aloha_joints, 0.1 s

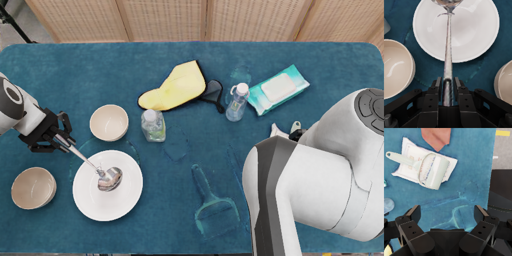R joints -34 -36 33 -156 22 122 27, 358 -256 251, 0 -1 -100, -100 0 0, 82. L joints -11 21 26 -124 -29 122 118, 483 321 96, -20 -33 -92, -79 61 -4, 19. Camera 226 -34 874, 36 0 -93, -2 -100 0
[-0.196, 0.372, 0.452, -2.158, -0.513, 2.127, 2.060, 0.22, -0.592, -0.628, 0.574, -2.718, 0.379, 2.137, 0.470, 0.97]

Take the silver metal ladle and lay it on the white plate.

[-0.157, 0.511, 0.438, -2.069, -0.525, 2.100, 2.115, 0.00, -0.585, -0.643, 0.556, -2.720, 0.375, 2.120, 0.442, 0.97]
